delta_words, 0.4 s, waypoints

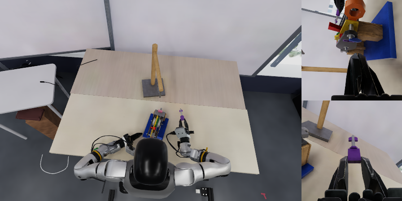R 203 920 384, 2 6 100, 89 -46 1, 19. L -37 967 318, 88 8 48, 1 98 -18, 0. Camera 1041, 2 87 49, 100 -2 0

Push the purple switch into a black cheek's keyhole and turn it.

R left 20 up 10 near 40 tipaway 12 ccw 20 tipright 23 close 12 L right 1 away 1
